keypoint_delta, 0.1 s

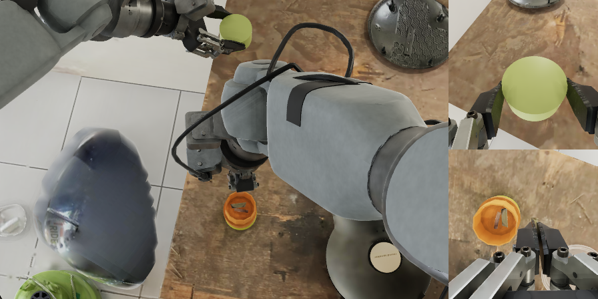R 16 876 259, -6 100 4, -12 -5 99, 6. L 19 853 508, 74 64 21, 28 0 -96, 55. Camera 960, 0 94 33, 100 0 0

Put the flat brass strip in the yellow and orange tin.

R508498469510500496516503485 L500500500496500512503500489
